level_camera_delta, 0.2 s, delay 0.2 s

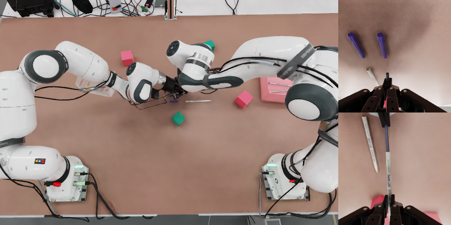R 201 925 511, 55 83 2, -3 -1 100, 9. L 80 1001 506, 72 69 2, -4 1 100, 4. Camera 1040, -1 93 36, 100 1 0

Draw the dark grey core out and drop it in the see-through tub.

R493534495498499534491 L394438504500502516496
